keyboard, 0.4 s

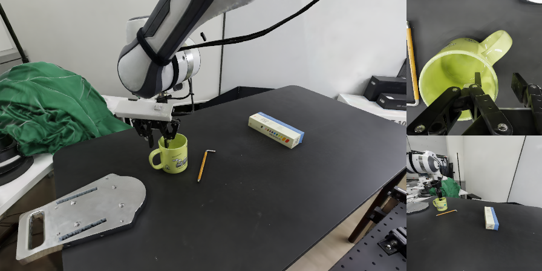R -128 396 537, 1 100 1, -99 1 13, 44. Camera 471, 1 56 83, 100 -2 0

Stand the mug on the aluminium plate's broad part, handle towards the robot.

> x40
